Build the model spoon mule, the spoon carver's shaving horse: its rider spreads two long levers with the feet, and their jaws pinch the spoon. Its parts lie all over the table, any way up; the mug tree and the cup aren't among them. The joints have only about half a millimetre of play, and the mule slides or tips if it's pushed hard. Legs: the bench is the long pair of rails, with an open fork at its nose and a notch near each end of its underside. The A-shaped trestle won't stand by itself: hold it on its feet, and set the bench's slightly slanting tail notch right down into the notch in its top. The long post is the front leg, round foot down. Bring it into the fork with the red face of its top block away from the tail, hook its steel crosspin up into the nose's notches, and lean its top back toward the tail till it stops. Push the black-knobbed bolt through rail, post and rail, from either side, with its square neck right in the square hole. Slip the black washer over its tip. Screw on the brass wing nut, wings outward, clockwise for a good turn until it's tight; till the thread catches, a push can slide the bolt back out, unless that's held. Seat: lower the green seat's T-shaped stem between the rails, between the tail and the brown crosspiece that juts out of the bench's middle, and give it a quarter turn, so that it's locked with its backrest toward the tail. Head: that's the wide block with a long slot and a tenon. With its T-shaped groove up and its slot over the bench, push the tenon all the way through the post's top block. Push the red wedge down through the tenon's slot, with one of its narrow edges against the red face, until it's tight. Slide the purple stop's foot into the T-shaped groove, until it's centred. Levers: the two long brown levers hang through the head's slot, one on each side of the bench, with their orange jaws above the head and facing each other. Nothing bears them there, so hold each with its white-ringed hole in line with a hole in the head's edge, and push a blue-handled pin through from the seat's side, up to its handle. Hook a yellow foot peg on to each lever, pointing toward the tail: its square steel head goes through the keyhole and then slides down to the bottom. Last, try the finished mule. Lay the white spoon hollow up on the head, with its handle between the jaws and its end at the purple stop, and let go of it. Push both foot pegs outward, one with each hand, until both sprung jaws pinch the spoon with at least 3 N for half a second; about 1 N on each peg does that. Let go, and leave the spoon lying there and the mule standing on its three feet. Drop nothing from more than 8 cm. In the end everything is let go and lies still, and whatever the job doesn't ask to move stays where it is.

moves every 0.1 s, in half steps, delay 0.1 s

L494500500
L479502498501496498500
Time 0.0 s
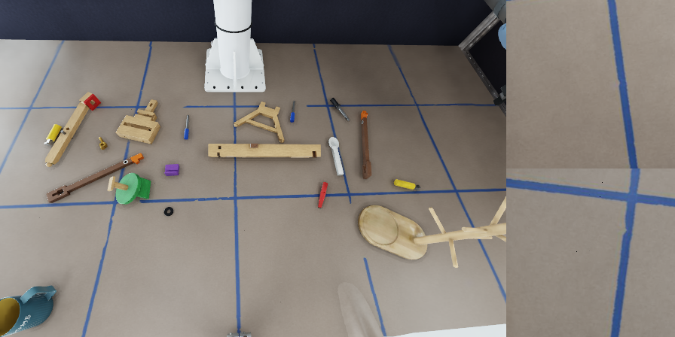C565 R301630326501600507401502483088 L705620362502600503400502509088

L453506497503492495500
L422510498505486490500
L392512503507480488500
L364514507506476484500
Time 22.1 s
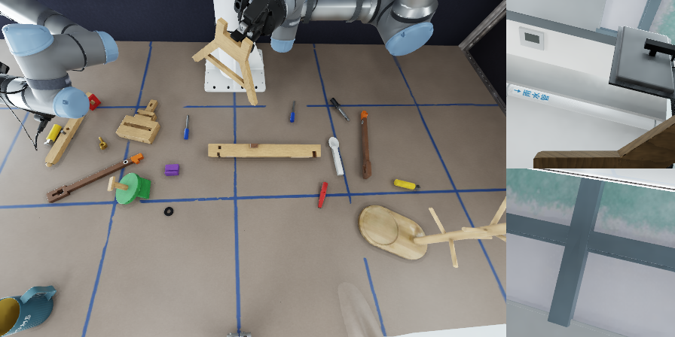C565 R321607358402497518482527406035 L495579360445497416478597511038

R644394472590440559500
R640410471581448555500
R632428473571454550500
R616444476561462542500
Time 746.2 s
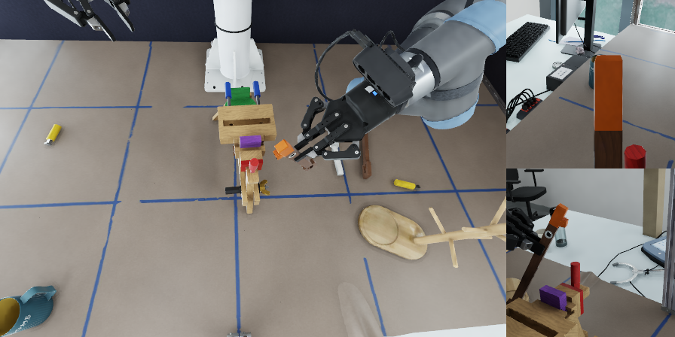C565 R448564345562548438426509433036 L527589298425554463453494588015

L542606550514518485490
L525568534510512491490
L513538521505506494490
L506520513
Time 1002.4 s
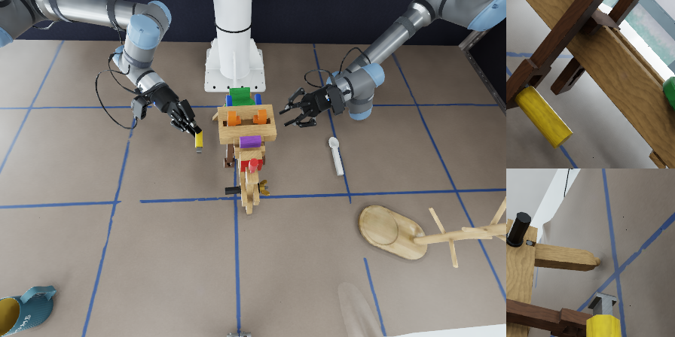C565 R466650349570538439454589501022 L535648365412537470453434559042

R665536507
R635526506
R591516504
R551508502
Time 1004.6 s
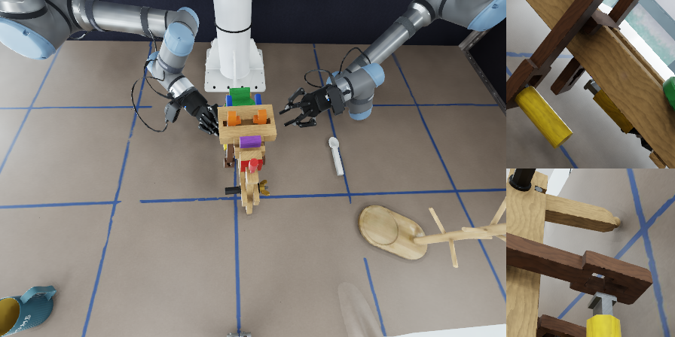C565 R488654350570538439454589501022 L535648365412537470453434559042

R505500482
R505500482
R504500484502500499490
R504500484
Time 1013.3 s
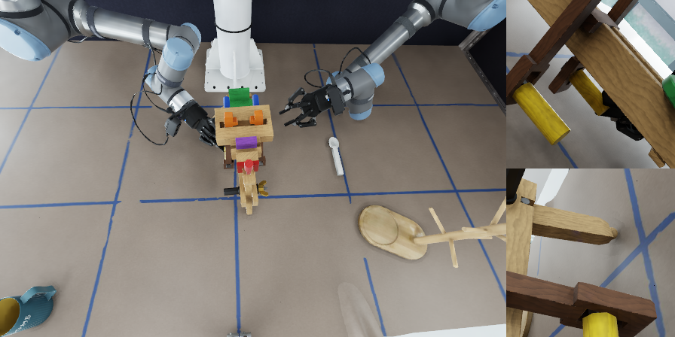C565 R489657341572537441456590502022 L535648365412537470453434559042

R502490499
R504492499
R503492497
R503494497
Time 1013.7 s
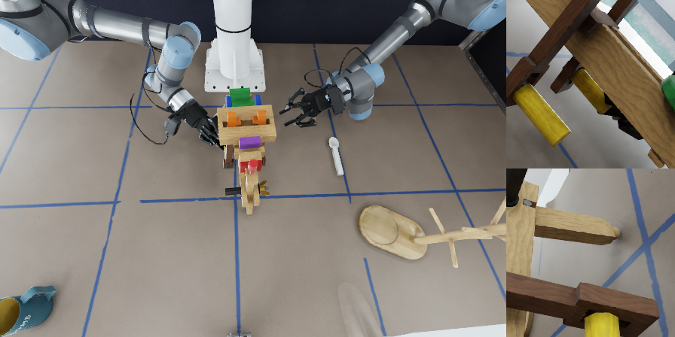C565 R489656341572537441455590502022 L535648365412537470453434559042

R502494499
R502496499
R502496499
hold
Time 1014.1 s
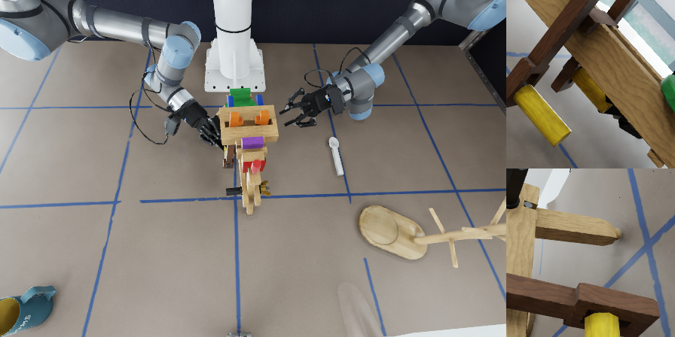C565 R490656341572537441456590502022 L535648365412537470453434559042

hold
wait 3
R500500500502502501490
R500498500506502505490
R499496498509502508490
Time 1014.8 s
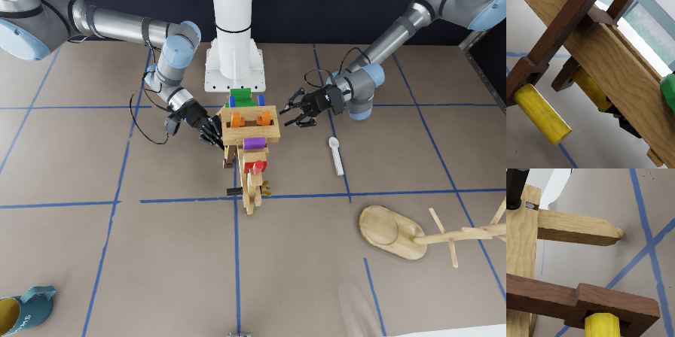C565 R490655340572537441456590502022 L535648365412537470453434559042

R499494498511502509490
R499492498511500509490
R499494498511500509490
R500496500509500508490
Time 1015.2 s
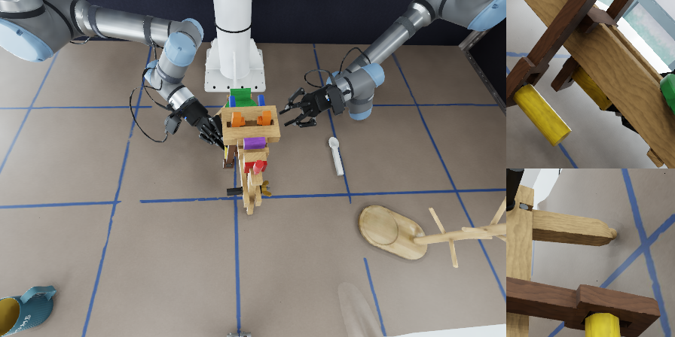C565 R490655340570541442453588506022 L535648365412537470453434559042

R500498500506500505490
hold
hold
hold
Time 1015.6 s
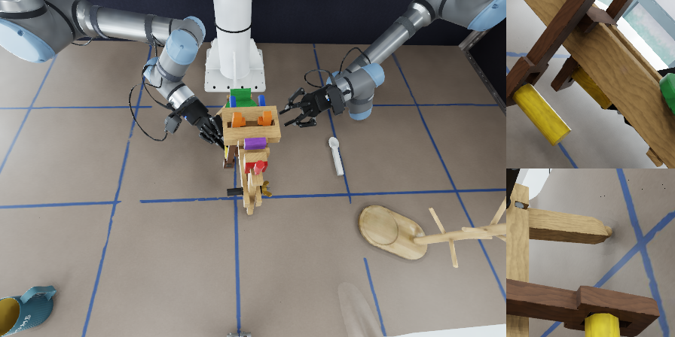C565 R490654340569545443451587508022 L535648365412537470453434559042

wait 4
R500504500
R500504500
R500506500
R500508500500502500490
R498508501
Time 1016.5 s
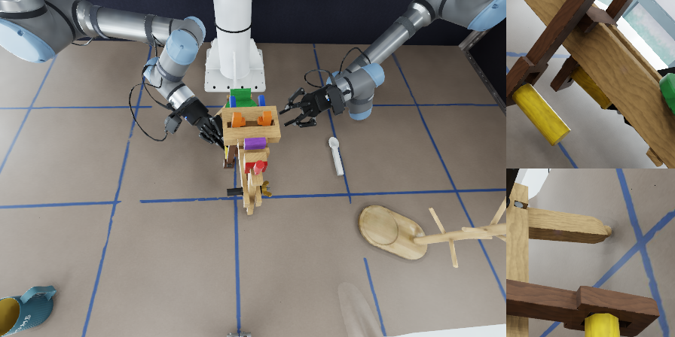C565 R490654340569545444451587509022 L535648365412537470453434559042

R498510501
R499510502
R501508502
R501508504
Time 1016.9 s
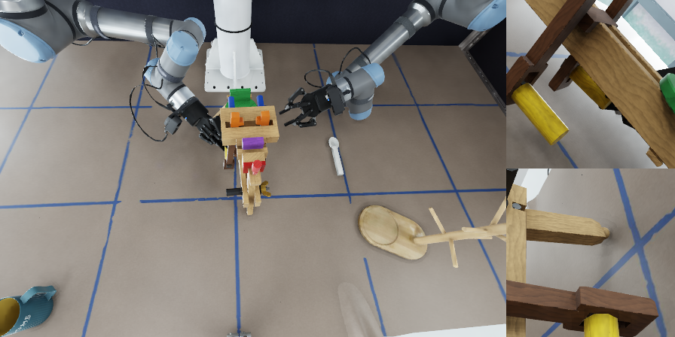C565 R490655340569544443451587509022 L535648365412537470453434559042

R501506504
R501504504
R499504504
R499504504
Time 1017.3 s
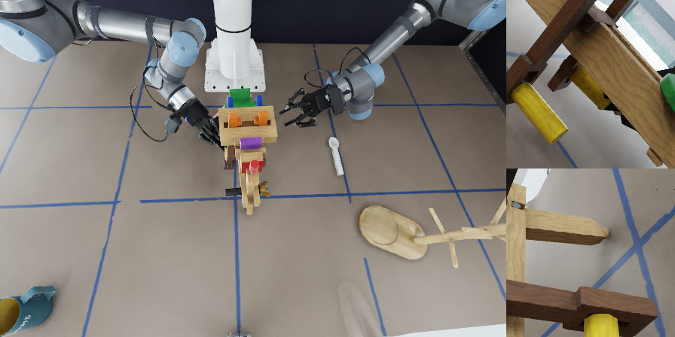C565 R490655340569544443451587509022 L535648365412537470453434559042

R499504504
R499504504
R499504504
R499504504
R499504504
R499504504
R499504504
R499504504
R501500504
R502496506499500498490
R502494506
R504490507
R504488507498498499490
R506486507
R506488505
R504492505
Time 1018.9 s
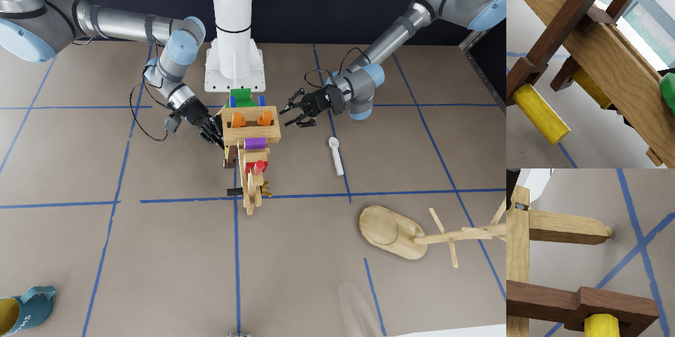C565 R490654340569544443452587508022 L535648365412537470453434559042

R503496503
R501498504
R501500504
hold
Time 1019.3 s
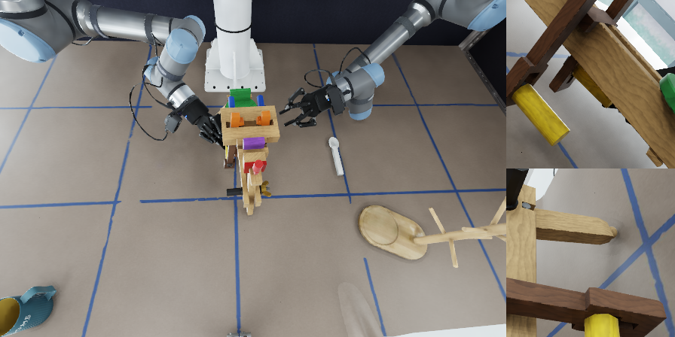C565 R490653340570543443452587508022 L535648365412537470453434559042

hold
hold
hold
hold
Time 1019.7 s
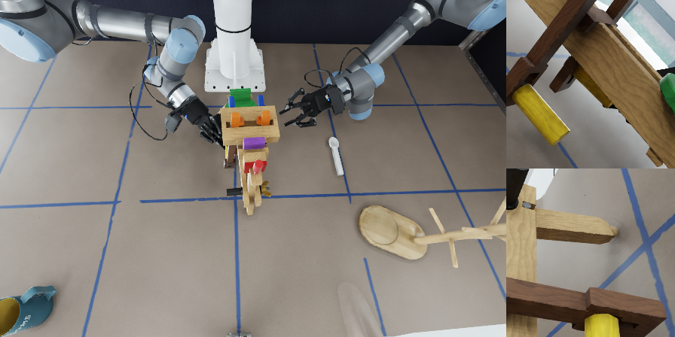C565 R490653340570543443452587507022 L535648365412537470453434559042

hold
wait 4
R500500500499500498490
R500502500499502496490
R501504502
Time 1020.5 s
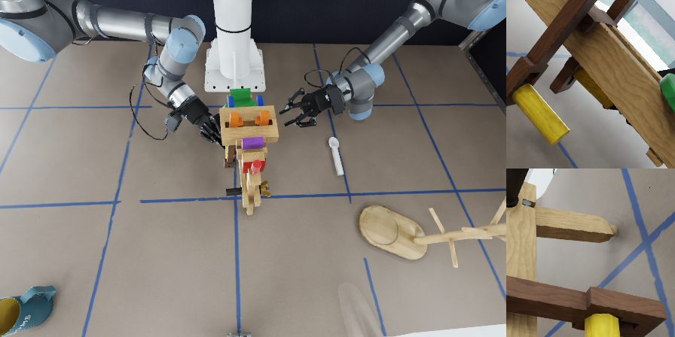C565 R491653341570543443452587507022 L535648365412537470453434559042

R499504502498504494490
R498506501
R497506503
R497506505
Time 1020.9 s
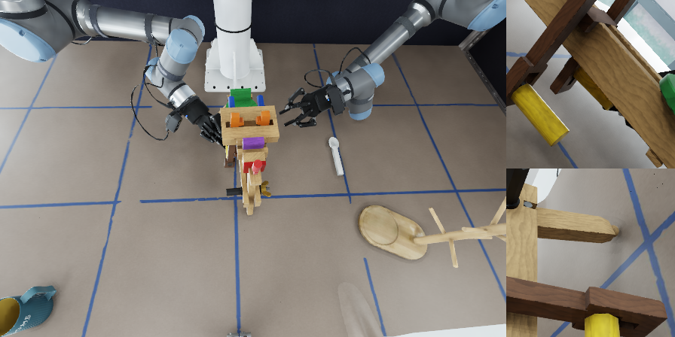C565 R491654341570541442454589507022 L535648365412537470453434559042

R497504505
R497504505
R497504505
R497502505
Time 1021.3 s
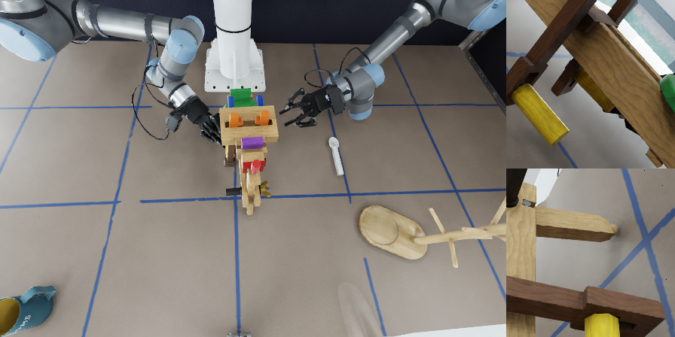C565 R491654342570541441455589507022 L535648365412537470453434559042

R497500503
R497500503
R497498505
R497498505
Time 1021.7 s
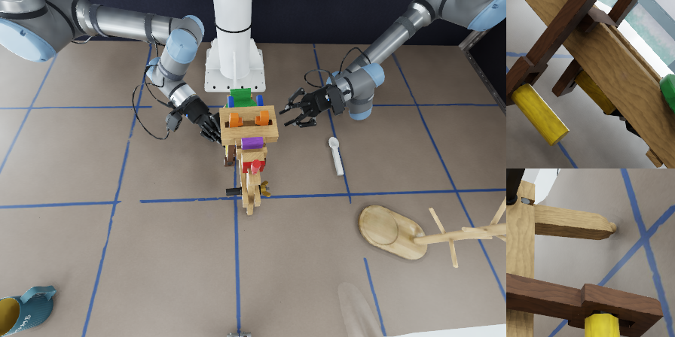C565 R491654342570541441455589508022 L535648365412537470453434559042

R497498503
hold
hold
hold
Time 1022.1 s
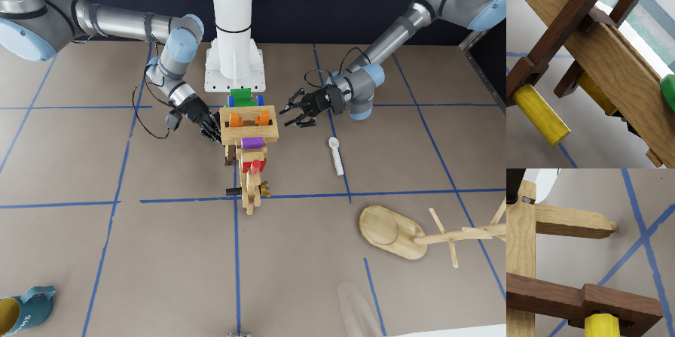C565 R490654343570541441455589508022 L535648365412537470453434559042

hold
R500502500
R501502502
R501502504
R501502504
R501502504
R501502504
R501500504
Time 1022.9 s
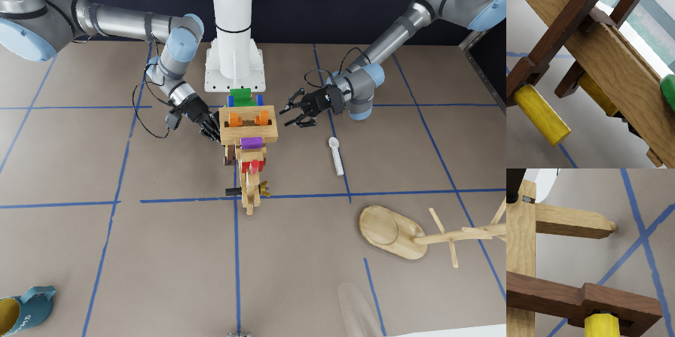C565 R490654343570541441454589508022 L535648365412537470453434559042

R501498504
R501498504
R501496504
R501496504
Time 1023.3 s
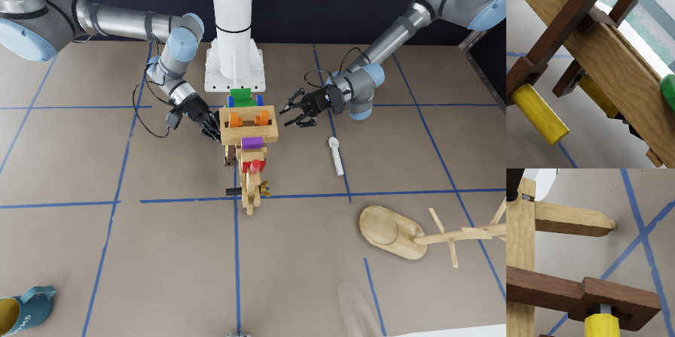C565 R490654344570541441454589508022 L535648365412537470453434559042

R501496504
R501496502
R501496502
R501496502
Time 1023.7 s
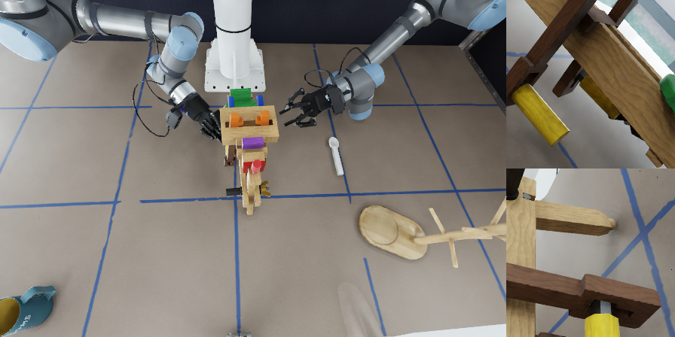C565 R490654344570541441454589508022 L535648365412537470453434559042

R499498504
R499500504
R500500506
R500500506
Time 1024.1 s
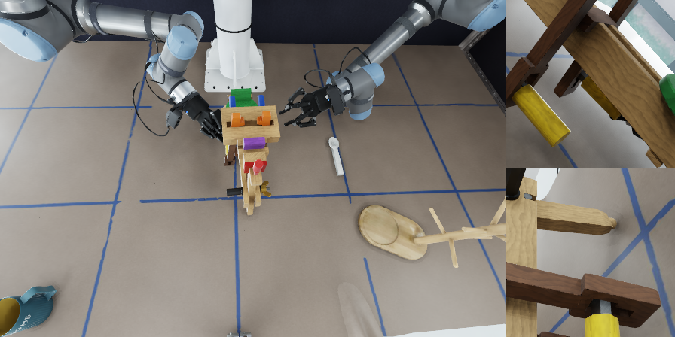C565 R490654345570541441454589508022 L535648365412537470453434559042

R500500506
R500502506
hold
hold
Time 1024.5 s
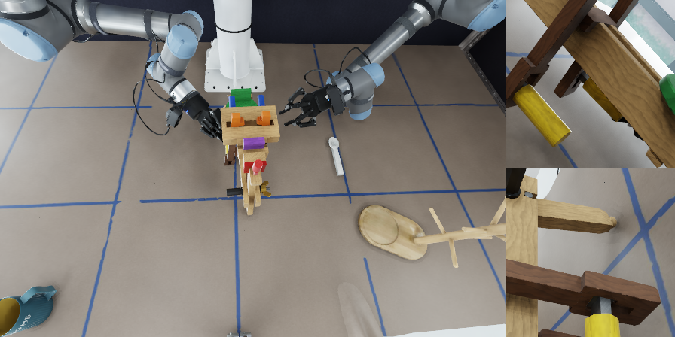C565 R490654346570541441455589508022 L535648365412537470453434559042

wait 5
R499500504
R500500506
R500500508
R499498511
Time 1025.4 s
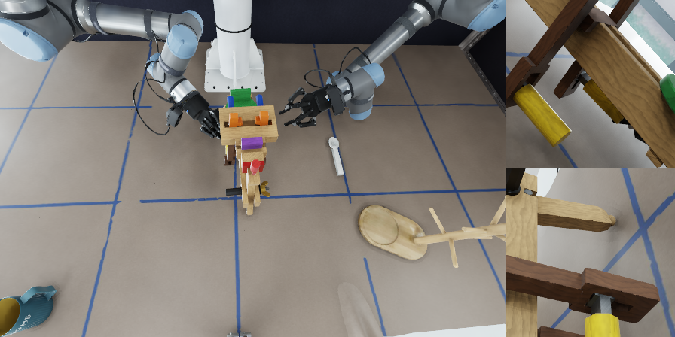C565 R490654346570541441455589508022 L535648365412537470453434559042

R499498511
R500498513
R498496509
R498496509
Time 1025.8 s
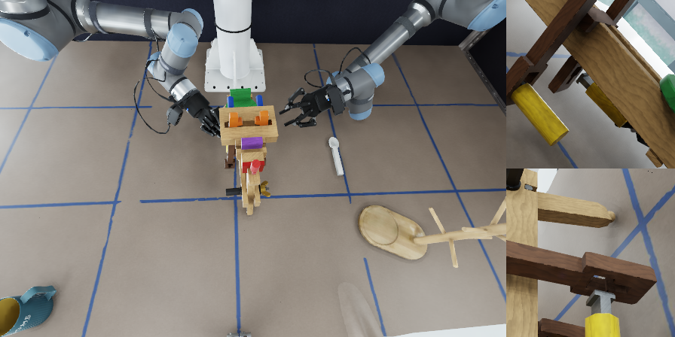C565 R490654348570541441455589508022 L535648365412537470453434559042

R498496507
R498498507
R499498504
R500498506
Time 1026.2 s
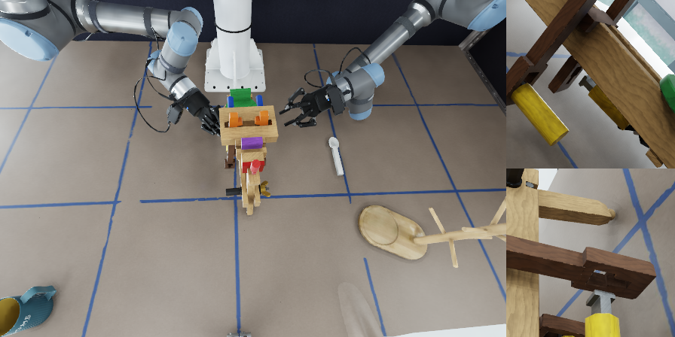C565 R490654349570541441455589508022 L535648365412537470453434559042

R500498506
R498498507
R497498505
R497498505
